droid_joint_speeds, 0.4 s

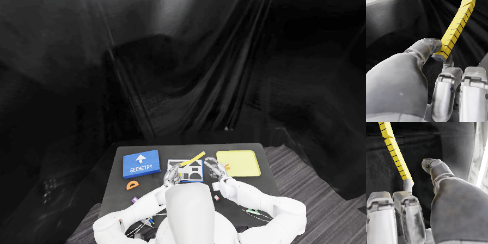R joints 53 -54 3 97 0 -24 30, 502 -125 209, 45 86 22, -77 25 59, 34, tips -47 -75 199, -45 -117 199, -22 -77 99, -3 -78 93, 16 -85 82. L joints 45 -42 13 98 18 -31 29, 510 43 182, 62 -72 31, 50 6 -86, 8, tips -44 83 193, -45 99 191, -28 75 100, -8 77 94, 9 86 86. Camera -46 25 1231, 66 -2 -75, -7 -100 -3

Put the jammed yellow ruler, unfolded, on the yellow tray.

[0.38, -0.26, -0.32, 0.22, -1.22, -0.40, -0.31, 0.61, 0.000, 0.000, 0.000, 0.000, 0.000, 0.000, 0.000, 0.000, 0.000, 0.000, 0.000, 0.000, 0.000, 0.000, 0.000, -0.06, 0.01, 0.07, 0.00, -0.06, -0.01, -0.04, 1.00, 0.000, 0.000, 0.000, 0.000, 0.000, 0.000, 0.000, 0.000, 0.000, 0.000, 0.000, 0.000, 0.000, 0.000, 0.000]
